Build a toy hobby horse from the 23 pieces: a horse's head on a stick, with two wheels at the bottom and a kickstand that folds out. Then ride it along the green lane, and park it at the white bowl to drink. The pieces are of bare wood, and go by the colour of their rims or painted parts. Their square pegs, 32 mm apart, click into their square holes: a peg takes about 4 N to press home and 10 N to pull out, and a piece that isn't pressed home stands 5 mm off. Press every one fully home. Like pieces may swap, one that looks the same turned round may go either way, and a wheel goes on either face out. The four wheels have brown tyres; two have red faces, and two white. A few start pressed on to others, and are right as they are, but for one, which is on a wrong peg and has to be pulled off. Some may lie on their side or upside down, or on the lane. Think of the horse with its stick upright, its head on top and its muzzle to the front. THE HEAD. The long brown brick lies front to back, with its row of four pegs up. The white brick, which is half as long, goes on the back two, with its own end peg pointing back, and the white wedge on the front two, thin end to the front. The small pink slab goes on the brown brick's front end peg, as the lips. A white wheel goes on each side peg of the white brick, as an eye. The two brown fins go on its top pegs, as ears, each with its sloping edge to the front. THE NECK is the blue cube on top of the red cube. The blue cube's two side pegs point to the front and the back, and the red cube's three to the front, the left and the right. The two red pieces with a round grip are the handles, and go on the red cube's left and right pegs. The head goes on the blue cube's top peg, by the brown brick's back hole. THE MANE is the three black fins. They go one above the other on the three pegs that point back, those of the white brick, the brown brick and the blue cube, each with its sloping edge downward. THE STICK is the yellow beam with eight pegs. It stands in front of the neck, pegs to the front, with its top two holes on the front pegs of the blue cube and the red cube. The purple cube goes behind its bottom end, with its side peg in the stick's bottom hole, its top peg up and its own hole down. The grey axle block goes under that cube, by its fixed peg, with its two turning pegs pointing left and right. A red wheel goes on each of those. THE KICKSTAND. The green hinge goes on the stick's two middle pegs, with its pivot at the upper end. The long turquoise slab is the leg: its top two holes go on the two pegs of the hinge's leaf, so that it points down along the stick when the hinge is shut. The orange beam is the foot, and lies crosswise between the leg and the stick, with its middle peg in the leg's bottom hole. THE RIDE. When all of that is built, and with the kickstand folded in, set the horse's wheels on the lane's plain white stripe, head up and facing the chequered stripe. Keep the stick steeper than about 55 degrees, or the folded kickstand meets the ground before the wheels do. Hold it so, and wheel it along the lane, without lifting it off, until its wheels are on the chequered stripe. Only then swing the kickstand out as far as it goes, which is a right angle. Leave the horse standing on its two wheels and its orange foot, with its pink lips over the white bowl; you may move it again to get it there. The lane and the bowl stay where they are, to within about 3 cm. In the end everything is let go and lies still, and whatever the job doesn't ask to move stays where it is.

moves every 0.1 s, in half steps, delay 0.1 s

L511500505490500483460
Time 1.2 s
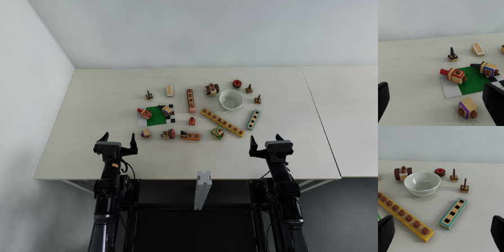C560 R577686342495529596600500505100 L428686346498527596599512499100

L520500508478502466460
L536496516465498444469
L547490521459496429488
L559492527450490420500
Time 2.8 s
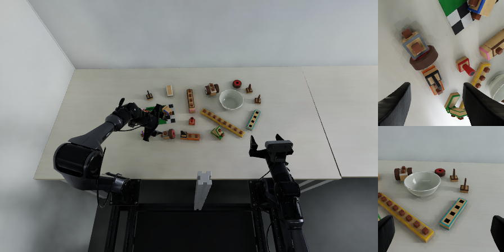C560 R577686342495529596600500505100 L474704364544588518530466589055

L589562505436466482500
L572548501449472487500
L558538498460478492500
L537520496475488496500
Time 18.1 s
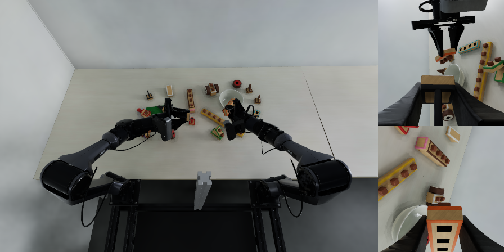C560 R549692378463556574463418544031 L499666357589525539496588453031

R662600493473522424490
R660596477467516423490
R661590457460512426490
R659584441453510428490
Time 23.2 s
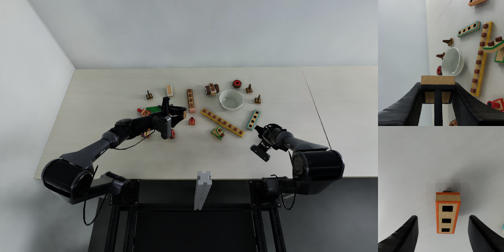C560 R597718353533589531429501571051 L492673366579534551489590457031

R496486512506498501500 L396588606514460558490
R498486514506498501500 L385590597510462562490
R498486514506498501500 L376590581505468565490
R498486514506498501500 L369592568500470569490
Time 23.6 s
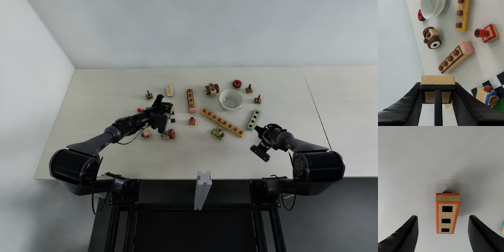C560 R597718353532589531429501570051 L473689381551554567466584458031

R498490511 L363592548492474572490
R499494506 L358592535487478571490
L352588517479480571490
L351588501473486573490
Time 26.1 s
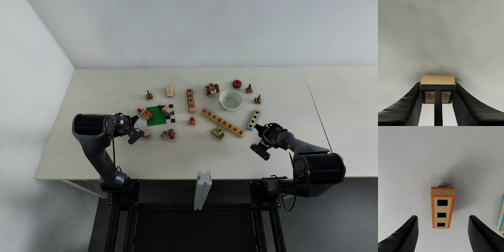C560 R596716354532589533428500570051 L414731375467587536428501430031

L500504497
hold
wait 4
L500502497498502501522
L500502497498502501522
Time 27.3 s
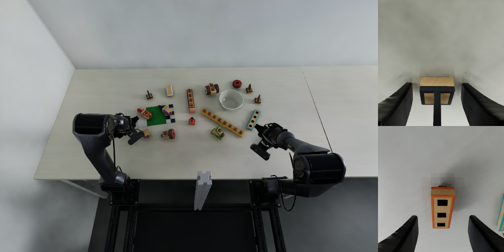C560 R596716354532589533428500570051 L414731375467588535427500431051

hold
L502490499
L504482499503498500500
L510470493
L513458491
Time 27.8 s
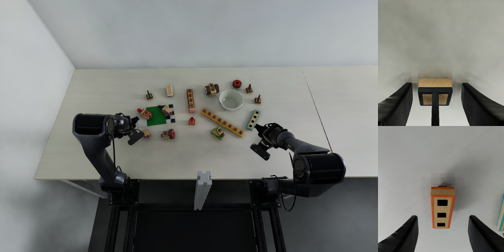C560 R596716354532589533428500570051 L415731374467588534428500431052

L517442486504498499500
L518432480506496498500
L508422477516474488500
L495418476527454479500
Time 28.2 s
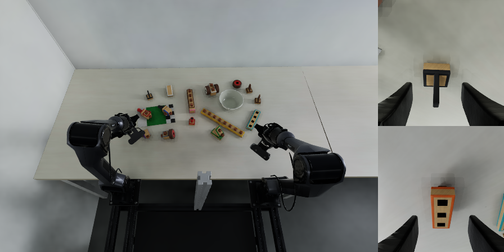C560 R596716354532589533428500570051 L417721371467587536431504428052

L484418474535436470500
L479422471541426464500
L477430467542420458514
L479436463539418455514
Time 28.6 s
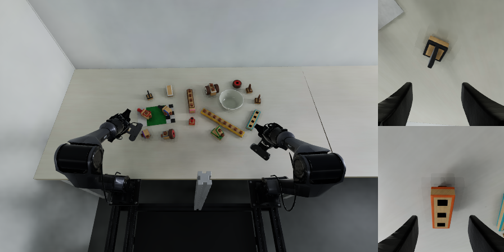C560 R596716354532589533428500570051 L415709367468585542464530411059

L484446460537418452506
L487454458535418448500
L496466456531418446500
L503476456527418444500
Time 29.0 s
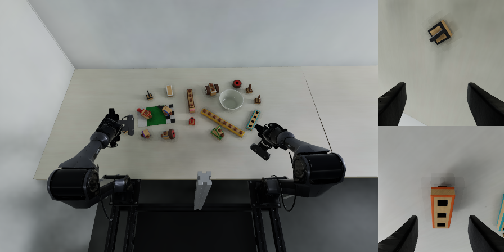C560 R596716354532589533428500570051 L412702360471586542517548414065

L512488457519418440500
L518498460514420436500
L528504468510422434500
L536504475508422435500
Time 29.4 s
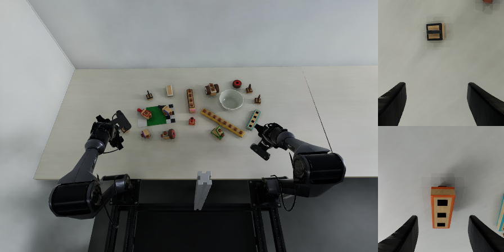C560 R596716354532589533428500570051 L415702352482591537567539437065

L541504481505422435500
L542502487504420436500
L544498496505420438500
L543494502503418439500
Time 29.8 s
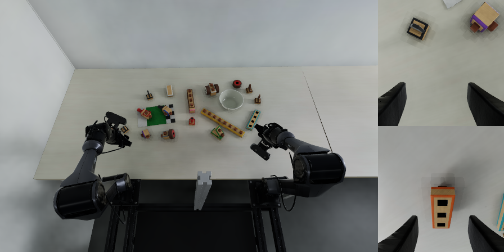C560 R596716354532589533428500570051 L422704349499595532596510474065

L542492507503418439500
L540492508500418438500
L539490514498418438500
L536492516494418440500
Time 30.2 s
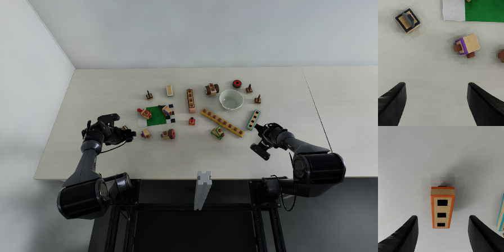C560 R596716354532589533428500570051 L428704350513593535597481514065

L533494518490420438500
L531494522488420438500
L527500525482422439500
L526506526476424439500
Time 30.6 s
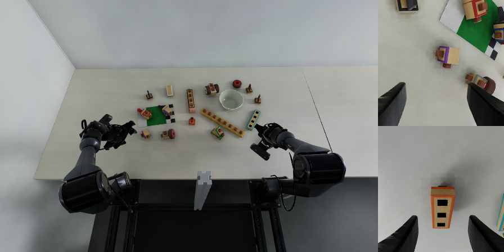C560 R596716354532589533428500570051 L434704353529588537565453560065

L521512529472426439500
L519514533469428439500
L515520536466432438500
L511524536463432441500
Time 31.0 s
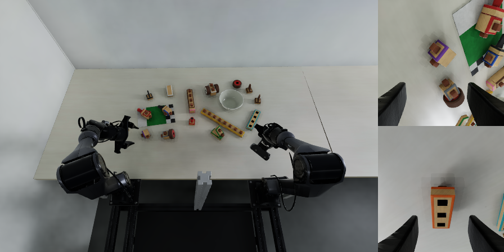C560 R596716354532589533428500570051 L437709356543583535517455588065

L507530537461436442500
L504534537459438443500
L503536532462446451500
L501534529467452457500
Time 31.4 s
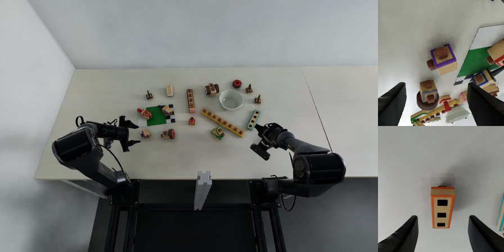C560 R596716354532589533428500570051 L438717360557576532474480594065

L500526524474464467500
L499518520481472474500
L499506516490484485500
L498496514497490492500
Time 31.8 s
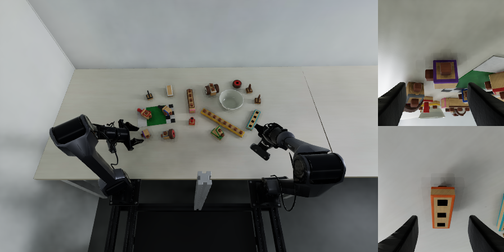C560 R596716354532589533428500570051 L439722361562572531457498590065

L496492512500496497500
L498490511
L498490511
L499492508
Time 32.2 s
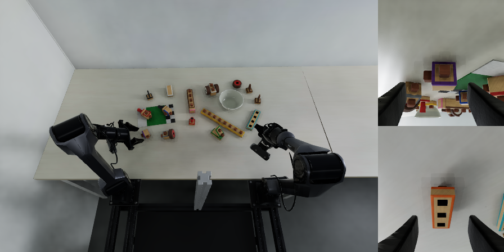C560 R596716354532589533428500570051 L439722362563571531455500589065

L499492506
L499494506
L498496504
hold
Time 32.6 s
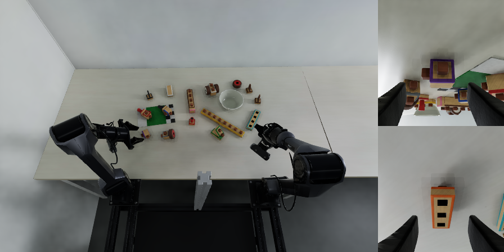C560 R596716354532589533428500570051 L439721363563571532455500589065

hold
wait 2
L512510504
L526522509500500497500
L534534513
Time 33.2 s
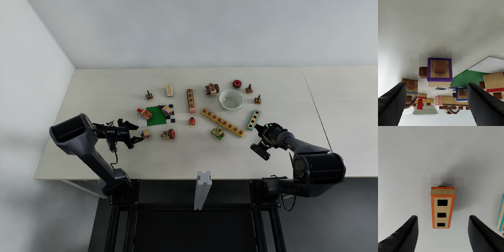C560 R596716354532589533428500570051 L439721364563570533454500589065

L539546509
L535546507
L531542505
L523534501
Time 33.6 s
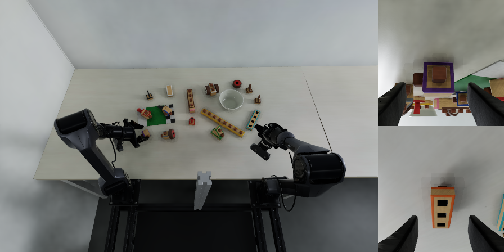C560 R596716354532589533428500570051 L444726367564569534453500588065

L518528497
L513520494
L509516491
L505514489
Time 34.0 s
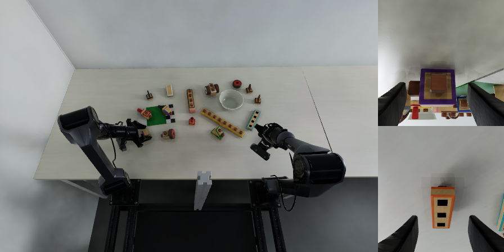C560 R596716354532589533428500570051 L446729369564569535453499588065

L504512488
L505512489
L505512489
L505510489
L503506493
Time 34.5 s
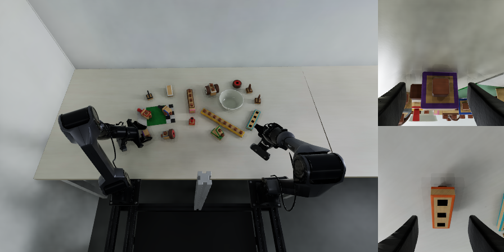C560 R596716354532589533428500570051 L447730368563570533454500589065

L502504496
L500502497
hold
hold
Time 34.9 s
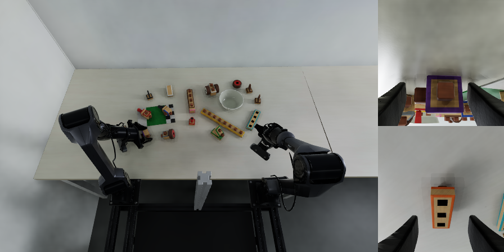C560 R596716354532589533428500570051 L447730367563570533454500589065

hold
hold
L500500500501500502460
L500500500501500502460
L498498501500500500460
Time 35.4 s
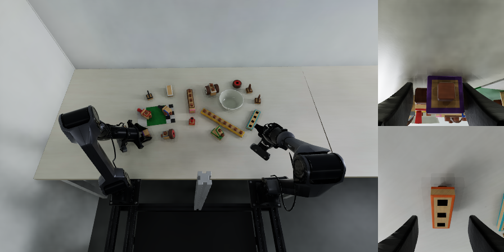C560 R596716354532589533428500570051 L447731367563570533454500589042

L500498503500500500460
L500498503500500500460
L500498503501500502460
L500484503502500499490
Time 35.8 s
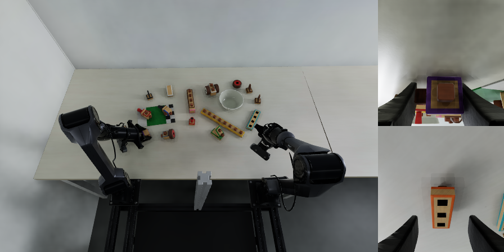C560 R596716354532589533428500570051 L447731367563570533454500589042

L500470503
L501442502503502500490
L506418501507506503490
L514412492521520519490
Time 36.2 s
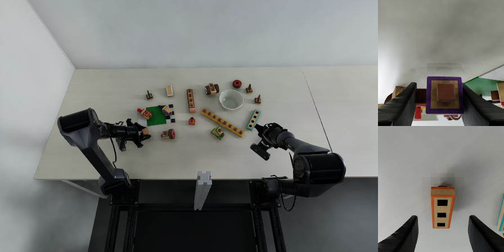C560 R596716354532589533428500570051 L447724367562571533454498589042

L524420483537536535490
L527434476548548547490
L525450473551552555490
L521462478553556558490
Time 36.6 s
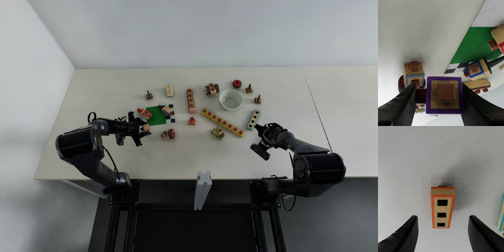C560 R596716354532589533428500570051 L451711364554575537480469593042

L517470483554558559490
L517484493552560559490
L516492501547564560490
L519500513546566561490
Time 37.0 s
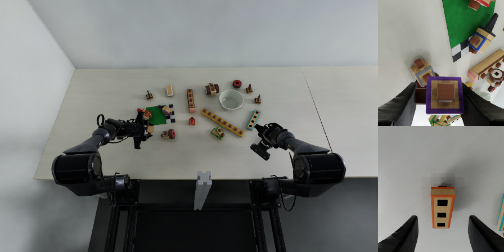C560 R596716354532589533428500570051 L455708362545579541519446582042

L525502521544568559490
L535496532549568556490
L542490539551570555490
L556482544555570549490
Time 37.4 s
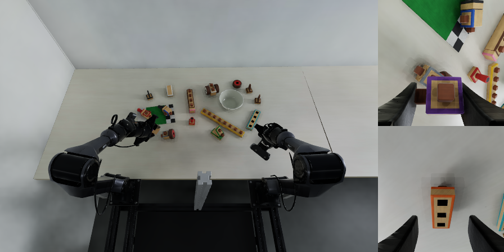C560 R596716354532589533428500570051 L462709363537581545568444546042

L567476546556570548490
L583472541558570544490
L598472538558570540490
L614486529555574539490
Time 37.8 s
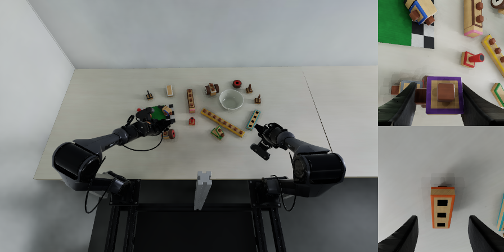C560 R596716354532589533428500570051 L473707367537577552589455504042

L627500523554576538490
L636526509548576537490
L644544499543574533490
L628562490534564527490
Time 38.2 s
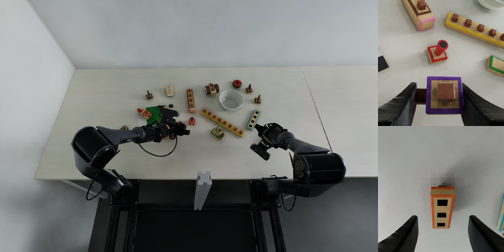C560 R596716354532589533428500570051 L493712368543574552587481455042

L612572485529554524490
L573564490519536513490
L545554498515520507490
L523532505509508499490
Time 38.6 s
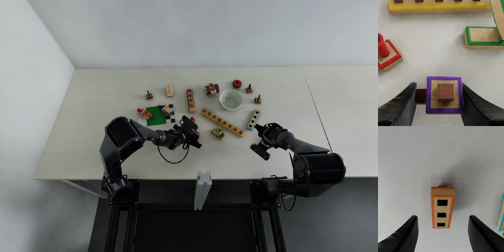C560 R596716354532589533428500570051 L508726364547575547572499430042

L517516510507504495490
L515506511505502494490
L513502511505500494490
L510500510505500494490
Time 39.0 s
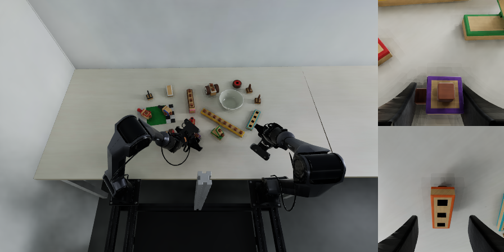C560 R596716354532589533428500570051 L509730364548574547570500428042

L509502509
L507502507
L503502505
L503502505
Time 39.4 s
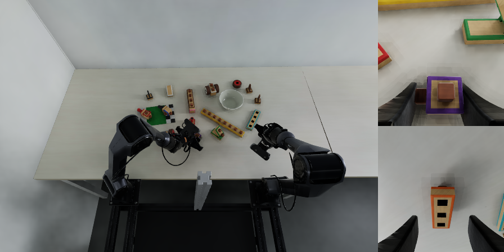C560 R596716354532589533428500570051 L510730365549572548570500429042

L503502505
L502502503
L501502504
hold
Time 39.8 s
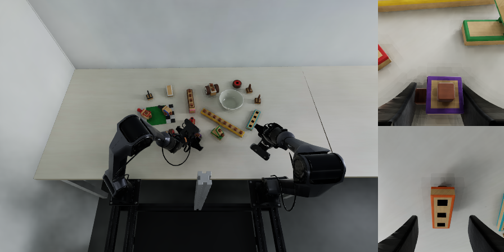C560 R596716354532589533428500570051 L510730365550572549570500428042

hold
hold
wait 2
L500500500500500503522
L499500498500500503522
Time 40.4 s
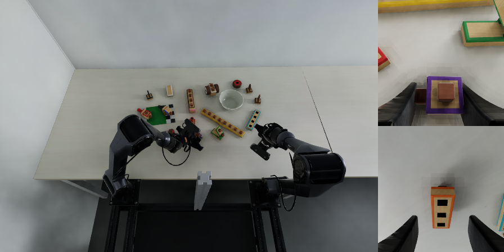C560 R596716354532589533428500570051 L511730365550572549570500428044

L499502498498500501518
L500494503
L502492503
L502492503
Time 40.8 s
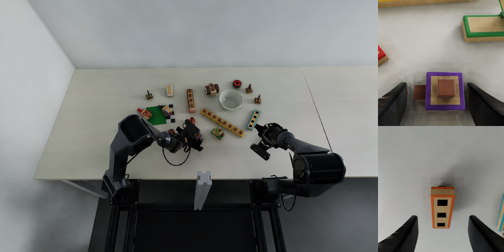C560 R596716354532589533428500570051 L510732365549573547569500428062

L501492502
L497484492
L492474486
R502500499501502502500 L478462472
R504500499501506502500 L463456462
R506500501506524508500 L465462461
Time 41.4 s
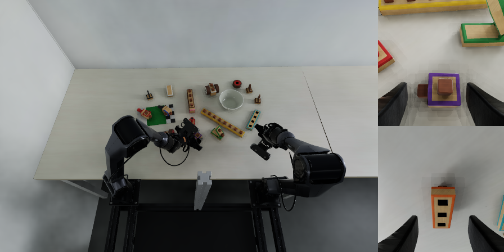C560 R597716354532589533429499570051 L508725363550572549570500429062

R506500501510540515500 L471472466
R508500504517562524500 L482486478
R510500503520576528500 L490494485
R511500502520584532500 L495500489
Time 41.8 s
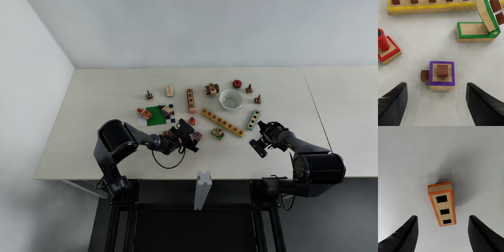C560 R598715355531589533451485586051 L505721360550572549570500429062

R511500502520588532500 L496502491
R510500500520588532500 L496502491
R510500500523590533500 L496502491
R510500500522590531500 L498502494
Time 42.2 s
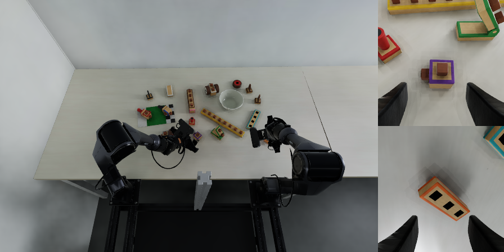C560 R599714356530591530501468595051 L504721359550572548570500428062

R511500502523590533500 L499502496
R510498503523590533500
R508498501523588533500
R507498503522588531500
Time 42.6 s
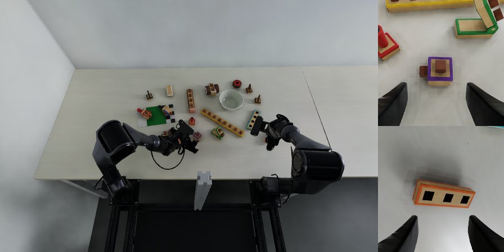C560 R600714356529592528545461580051 L504721358550572548570500428062

R505500504522590531500
R506500505520590532500
R506500505520590532500
R506500505520590532500
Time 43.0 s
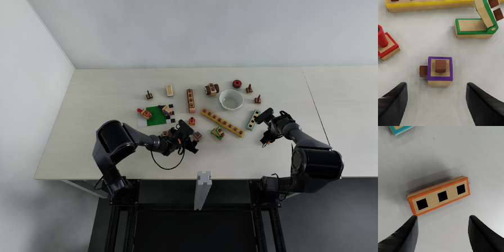C560 R601713358527593526583464542051 L504721358550572548570500428062

R506502505520590532500
R506506505518590532500
R505508507516590533500
R505512507515588531500
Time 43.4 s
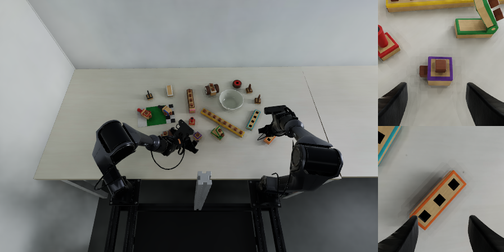C560 R602712359524594525597477492051 L504721358550572548570500428062

R505516507512588531500
R503518505509578526500
R501518504506570523500
R501516502503554518500
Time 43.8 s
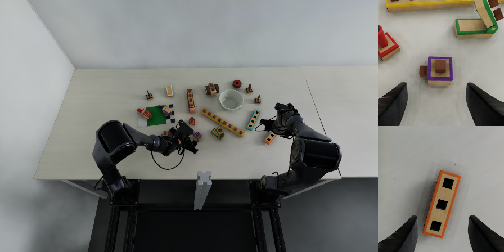C560 R602714361520595522585494448051 L504721358550572548570500428062

R501514502500544514500
R502510499500526510500
R500508497499514506500
R500506497497506502500
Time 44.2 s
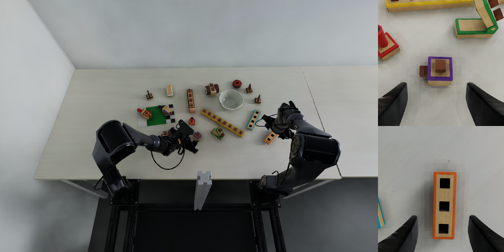C560 R602715362518596519571501430051 L504721358550572548570500428062

R500506497
R500506497
R500506497
R499504498
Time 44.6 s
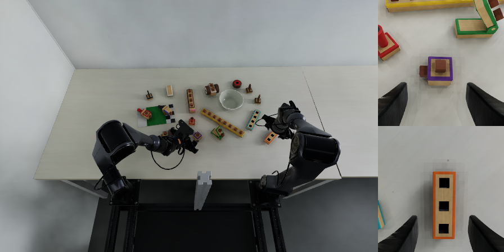C560 R602716361518597518571500429051 L504721358550572548570500428062

hold
hold
hold
hold
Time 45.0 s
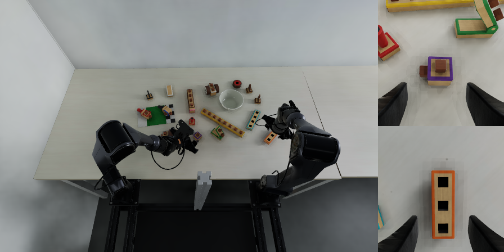C560 R602716361518597518570500429051 L504721358550572548570500428062

R503518500
R506534498
R510548503
R512554506
R512552506
